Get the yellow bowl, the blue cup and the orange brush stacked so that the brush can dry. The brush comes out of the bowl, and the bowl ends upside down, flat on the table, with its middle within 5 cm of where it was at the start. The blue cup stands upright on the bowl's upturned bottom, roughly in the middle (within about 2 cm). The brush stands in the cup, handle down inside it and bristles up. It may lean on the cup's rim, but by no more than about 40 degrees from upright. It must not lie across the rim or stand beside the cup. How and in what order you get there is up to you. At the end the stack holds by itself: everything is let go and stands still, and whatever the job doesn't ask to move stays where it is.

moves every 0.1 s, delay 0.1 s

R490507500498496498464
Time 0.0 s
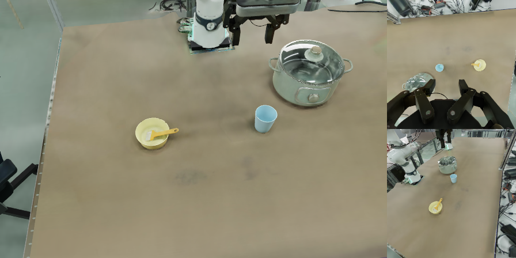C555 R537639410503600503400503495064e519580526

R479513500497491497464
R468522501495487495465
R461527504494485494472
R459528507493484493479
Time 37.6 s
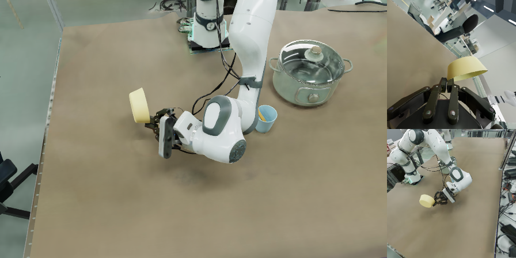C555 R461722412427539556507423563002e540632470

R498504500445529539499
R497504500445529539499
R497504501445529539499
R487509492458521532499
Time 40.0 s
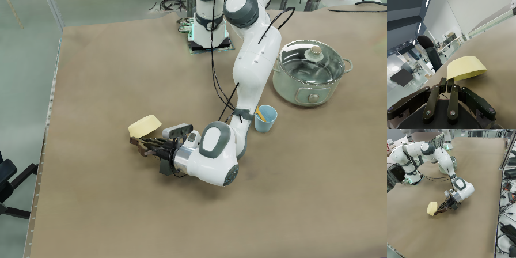C555 R450731400417526550555556562002e545663467

R496504504501502497499
R496504504501502497499
R496504504501502497499
R495504504500502496499
R495504504500502496499
R495504504500502496499
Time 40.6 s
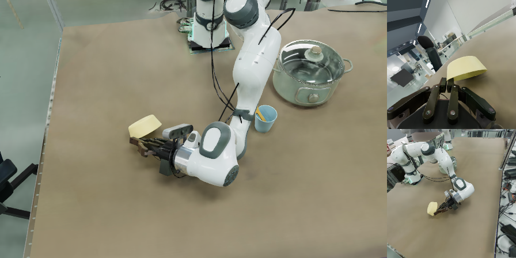C555 R450731400417526550555556562002e545663467

R496504504501502497499
R496504504501502497499
R496504504501502497514
R496504504501502497506
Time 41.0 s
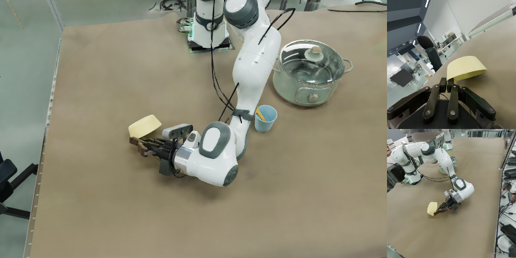C555 R450731400418526550555556562002e545663467

R496504504501502497500
R496502502501501497500
R497500501
hold
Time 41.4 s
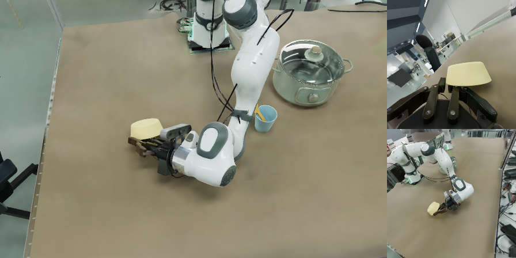C555 R449732401419527551557555561008e544664466

hold
R502499500
R502499500
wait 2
R508499497502498495500
R513498494505496491500
R521502490508493486510
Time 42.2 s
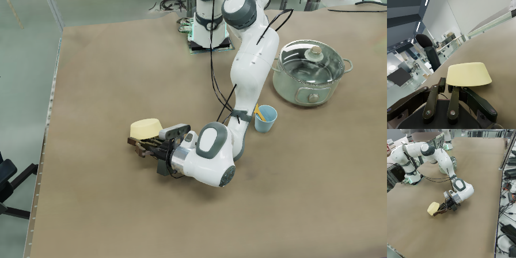C555 R449732400419527551558552563008e543663466

R526506488511491481510
R527512488512490479516
R525516489513489477509
R521518491514488477513
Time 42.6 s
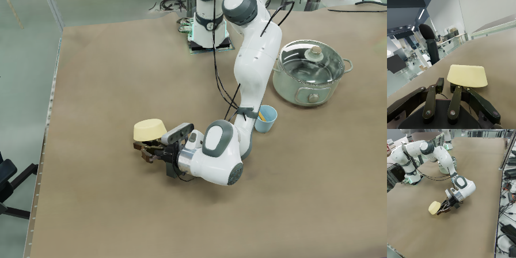C555 R455733397420535549559535573020e544660467

R518520492514488477509
R514519495514488476508
R512518497514489476505
R512514498513489476500
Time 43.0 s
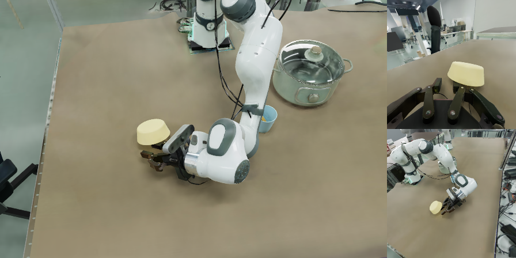C555 R461738394423544546555510583032e544656466

R513511498513489477500
R517508496509492483500
R520506494505495489500
R522505492502498494500
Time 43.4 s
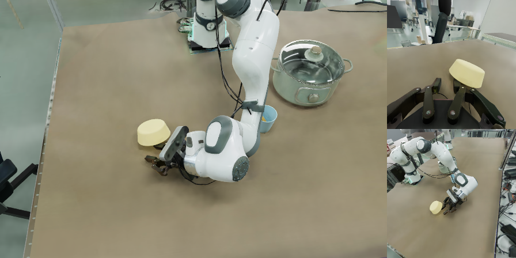C555 R464740392428552545548491587034e541653466

R522505491501499496500
R519505493
R514503493
R510503495
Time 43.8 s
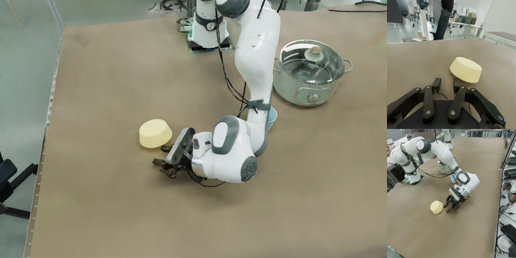C555 R471740389430556544545488588034e541652466

R508503496
R507504496
R507504496
R507504496
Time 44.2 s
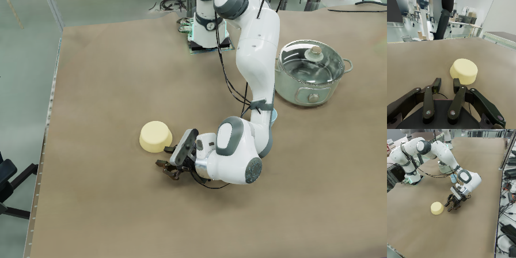C555 R473739387430556544545487588034e540654465

R505504498
R503505499
R502506501
R501507502
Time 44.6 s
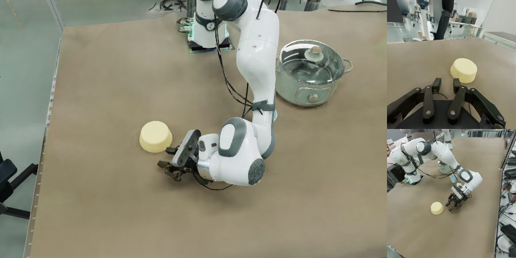C555 R475738386430556544545487588034e539655465

R501507502
R501507502
R501506502
R501506502
R501506502
R501506502
R501506503
R501506503
R501506503
R504495502500498496500
R507483501500496492500
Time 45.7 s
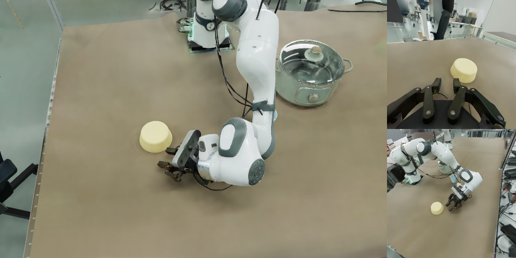C555 R475738386430556544545487588034e539654465

R520463503499493486500
R533446507498492482500
R550441516497491479500
R562444525497490477500
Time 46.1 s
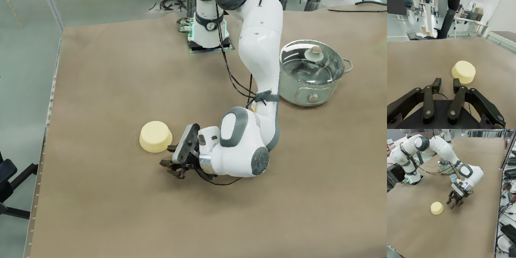C555 R479728383433563539538484591034e542644468

R562460530498491479500
R557475533499492481500
R551487532499492483500
R536497527499494487500
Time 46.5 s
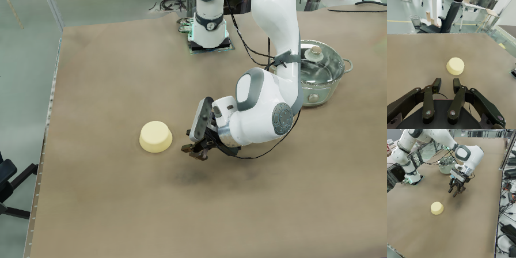C555 R496711386443576532527481594034e547623477

R536499525499494488500
R538498524499494487500
R544496524498493486500
R537496521498495488500
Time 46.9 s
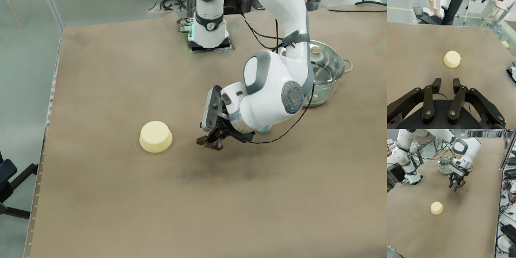C555 R507708390450582528519479596034e549613484

R539497523498495488500
R541498523498494487500
R546499524498493486500
R538501522498494488500
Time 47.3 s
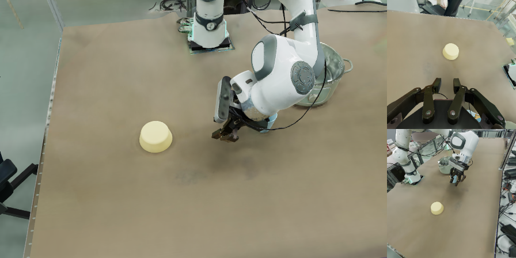C555 R517705393456586525513478597034e548607489

R539502523498494488500
R541503524498494488500
R545504525498494487500
R537504523498495489500
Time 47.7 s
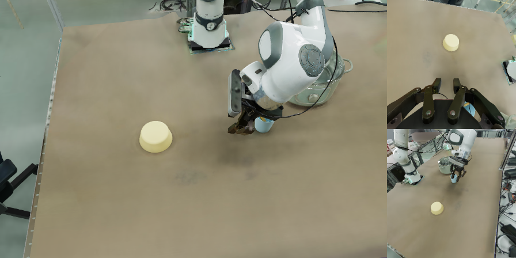C555 R530704397465591521504479598034e547601495

R538505524498495488500
R540507524498494488500
R544509526498494487500
R536509524498495489500
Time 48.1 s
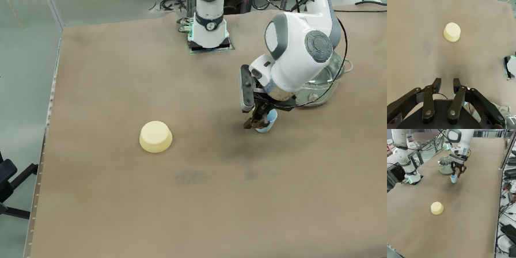C555 R541703400473594519498480598034e546597500

R537512525498495489500
R537514525498495488500
R537516525498495488500
R534515524498495489500
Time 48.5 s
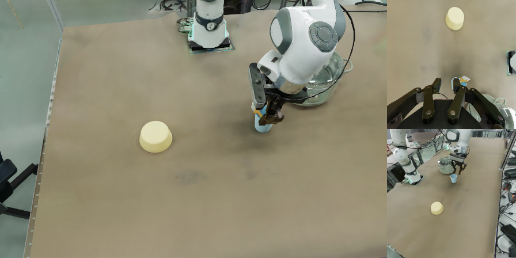C555 R552704404482597516490482598034e545594503

R527516522498496491500
R521517520499496492500
R516517518499497493500
R512516516499498494500
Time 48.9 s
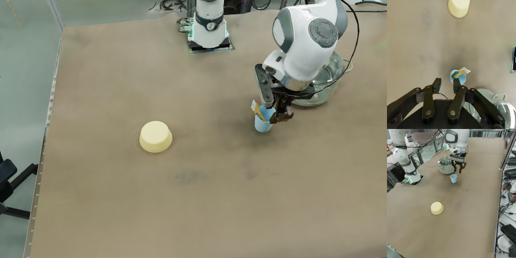C555 R562708408491599514484484597034e544592506

R509514515499498495500
R507512514499499495500
R505512513499499496500
R504513512499499497500
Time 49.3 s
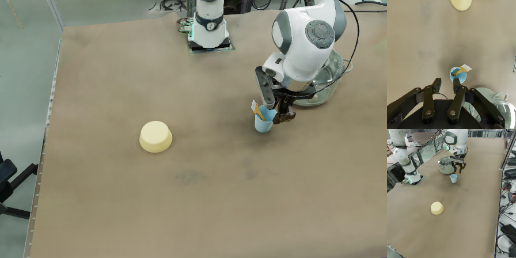C555 R565711409494599514481485597034e544592506

R503515512499499497500
R503514512
R501511511
R500509510
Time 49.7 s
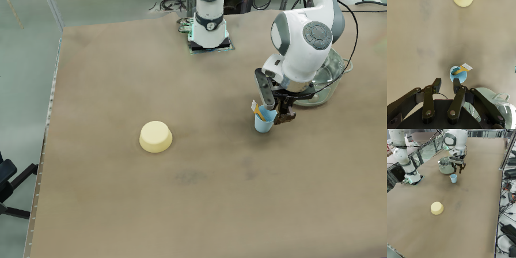C555 R566713410496599514480486597034e544592506

R500507509
R500507509
R500507509
R500507509
R500507509
R500507509
R500505509
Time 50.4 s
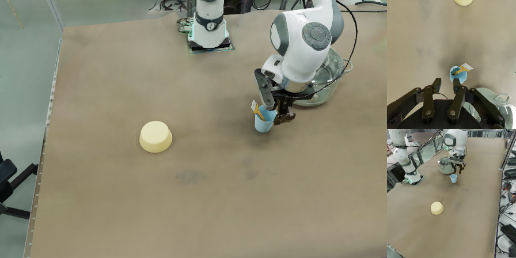C555 R566714410496599513480486597034e543591507

R500503507
R501500504
R501499502
hold
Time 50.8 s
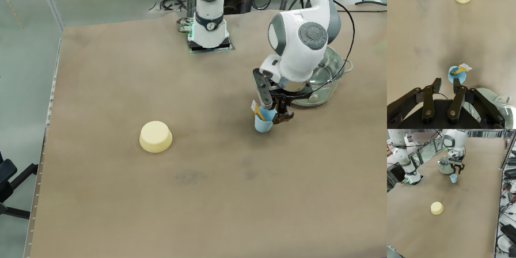C555 R566715412497599513480487597034e543591507

hold
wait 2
R501510502
R500520504
R500528505
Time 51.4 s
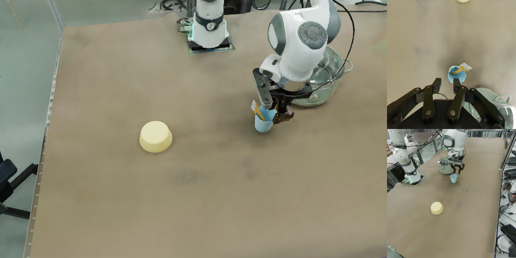C555 R566715413498599513480487597034e543591507

R499530504
R498529501
R498525499
R498521498
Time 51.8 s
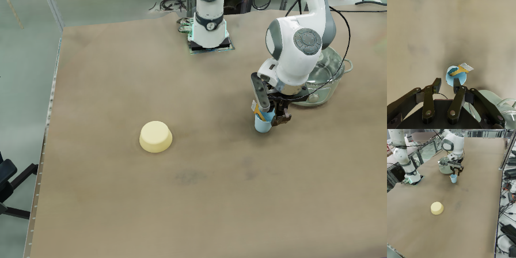C555 R566722415498599513480487597034e544592507

R499517497
R499515497
R498514496
R498515496
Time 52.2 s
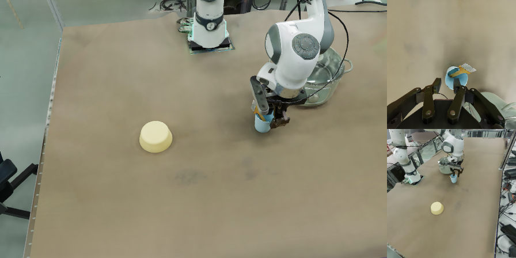C555 R566726416498599513480487597034e545593506

R498514496
R498513496
R498510496
R498508496
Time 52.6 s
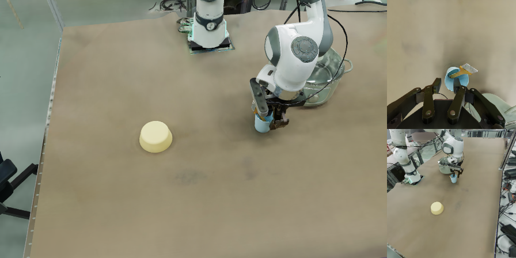C555 R567729416498599513480487597034e546594505

R498506495
R498505495
R498505495
R498505495
R498505495
R498505495
R499504495
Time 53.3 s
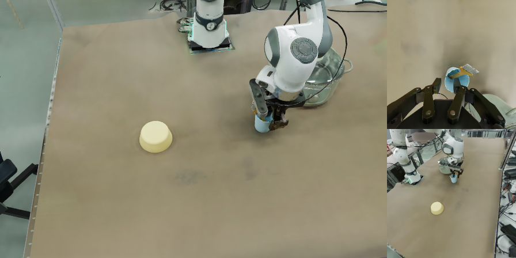C555 R566730416498599513480487597034e547594504

R500502495
R501500496
R501499497
hold
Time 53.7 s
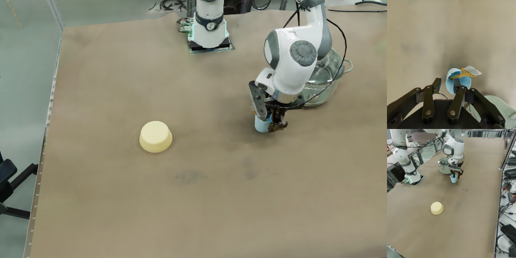C555 R566731415497599513480487597034e547595503

hold
R500498501
R500498502
R500499502
R500499502
R500499502
R500499502
R500499502
R500499502500500500467
R500499502500500500467
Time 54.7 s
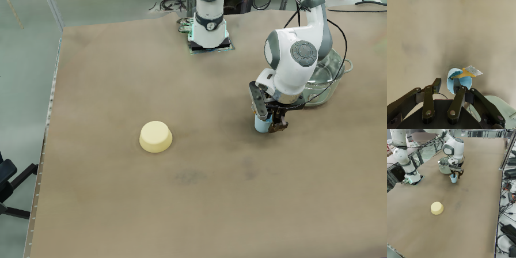C555 R566731414497599512480487597033e547595503

R500499502500500500468
R500499502500500500475
R500499502500500500482
R500499502500500500488
